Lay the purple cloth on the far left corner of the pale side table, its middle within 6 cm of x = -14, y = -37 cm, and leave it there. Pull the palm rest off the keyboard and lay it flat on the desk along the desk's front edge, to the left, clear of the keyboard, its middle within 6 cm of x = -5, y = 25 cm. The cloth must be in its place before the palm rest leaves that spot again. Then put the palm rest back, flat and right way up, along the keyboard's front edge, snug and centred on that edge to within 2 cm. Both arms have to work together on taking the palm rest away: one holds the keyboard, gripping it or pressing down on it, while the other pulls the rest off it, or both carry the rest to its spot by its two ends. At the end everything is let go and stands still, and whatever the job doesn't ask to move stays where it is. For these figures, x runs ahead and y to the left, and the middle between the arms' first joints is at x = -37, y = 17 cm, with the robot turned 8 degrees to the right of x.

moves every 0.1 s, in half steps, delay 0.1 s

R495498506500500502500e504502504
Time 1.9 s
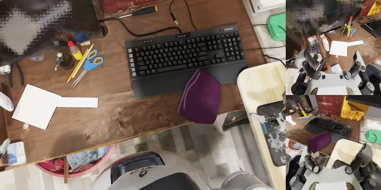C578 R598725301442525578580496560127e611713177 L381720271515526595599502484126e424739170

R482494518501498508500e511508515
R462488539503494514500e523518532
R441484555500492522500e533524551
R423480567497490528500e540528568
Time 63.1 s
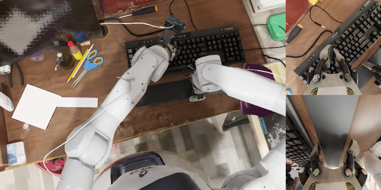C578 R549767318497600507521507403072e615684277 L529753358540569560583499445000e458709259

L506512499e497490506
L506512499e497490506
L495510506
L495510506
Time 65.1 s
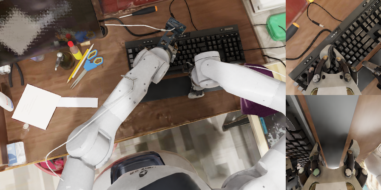C578 R548767322497600508520508402077e614684278 L530758359541568560583500444000e459708260

R502490496532500505500 L497528494
R497492488520498504500 L493528491e496496504
R500496484512500503485 L491532491494498501500e494496503
R503496488516500503485 L485534493495498506500
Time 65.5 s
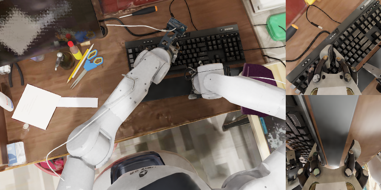C578 R548765322494597524519524405078e619685273 L532758359542567561583499444000e459708260

R501498484516498503491 L485536493494498503500
R501500484514500501500 L483538490494498503500
R501502484510500501491 L483538490491498505500
R503504484506498501491 L483538490491498505500
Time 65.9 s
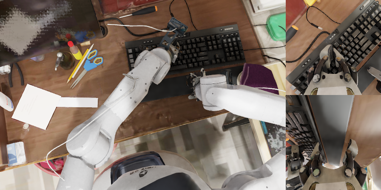C578 R548764321492593535518536408065e622687269 L532758359543566562583499444000e459707260

R503504488502500500495 L481538490491498505500
R501504492 L481538488492498503500
R503504494 L481538488492496503500
R502504496 L481538488492496503500
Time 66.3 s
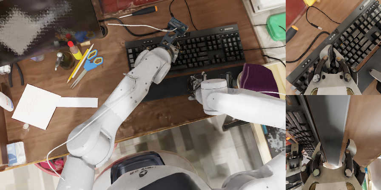C578 R549764320492593537518538409058e623687268 L533758360543566561582499443000e459707260

R502504496 L481538488492498503500
R502504496 L481538488491498505500
R502504496 L481538488491498505500
R502504496 L481538488491498505500
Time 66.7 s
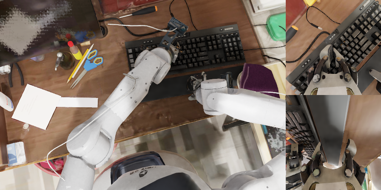C578 R549765319492593537518538409058e623687268 L533758360543566562583499444000e459707260

R502502496 L481538488491498505500
R502502496 L481538488491498505500
R500502502 L481538488491498505500
R499502508 L481538488491498505500
R499500514 L481538488491498505500
R499500514 L481538486492498503500
R498500518 L481538486492498503500
R498498522 L481540486491498505500
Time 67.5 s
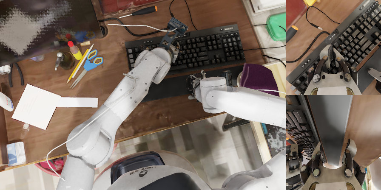C578 R548765320492593536519536409060e622687269 L532758359543566562582499443000e459707260

R498496524 L481540486491496505500
R500500500500500500500 L500500500500500500500
R500500500
L498504498
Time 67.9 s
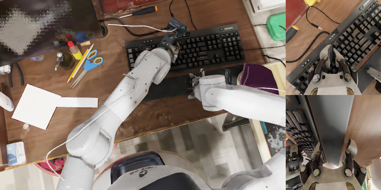C578 R548765321493594535520535409061e622687270 L532757359543566562583499444000e459707260

L496504500
L496504500
L496504500
L496504500
L496504500
L498504500
L498504500
L498504500
L496510498
L492516495498498502500
L491520493496496502500
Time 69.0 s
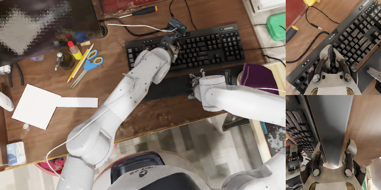C578 R548765321493594535520535409060e622687270 L532757359543566562582499443000e459707260

L489526491494498503500
L489530489494498503500
L487534489494498503500
L487534489494498503500
L485538487491498505500
L483544484491498505500
L483544484491498505500
L483544484491498505500e494500501
L483544484489498505500e494500501
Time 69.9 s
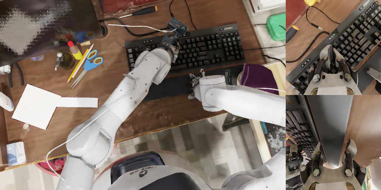C578 R548765321493594535520535409060e622687270 L533758360543566562583499444000e459707260

L481544484491498507500
L481544484491498507500
L483544484491498505500
L483544484489498505500
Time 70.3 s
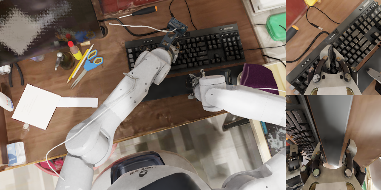C578 R548765321493594535520535409060e622687270 L533758360542566562583499444000e458706261

L481544484489498505500
L481544484491498505500
L500500500500500500500
hold
L498506498
L498506498
L498510498
L498516498
L498520498
L496524496
L494524495
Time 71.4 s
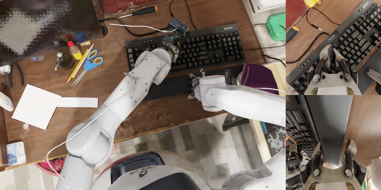C578 R548765321493594535520535409060e622687270 L533757360543564563583499444000e459706261

L493524493
L491524493
L491524491
L491524491
L491524491
L491524491
L491524491
L491524493
L491524493
L491524491
L491524491
L491524493
R500498504 L493528491
R499496506 L493532489
R499496508 L491536489
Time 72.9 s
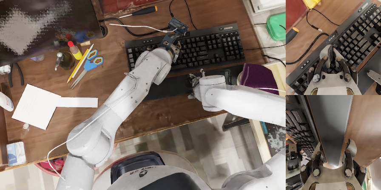C578 R548765321493594535520535409060e622687270 L534757361543564564583499444000e459706260

R499494510 L491540487494498503500
R499492512 L491540487494498503500
R499492516 L489538487494500503500
R498490518 L489538485494500503500
